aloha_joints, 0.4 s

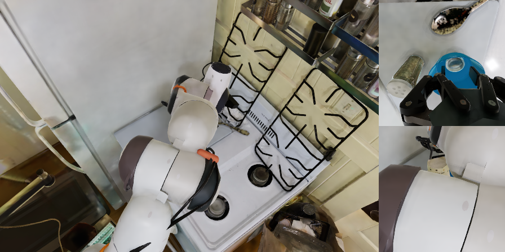R joints 6 34 16 -98 -4 123 -143, 593 238 76, -16 4 -99, -26 -97 0, 54. Camera 94 -134 1108, 39 34 -85, 67 -74 1
[0.101, 0.592, 0.286, -1.714, -0.062, 2.144, -2.500, 0.62]

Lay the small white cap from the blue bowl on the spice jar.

[0.107, 0.626, 0.281, -1.713, -0.069, 2.177, -2.492, 0.63]
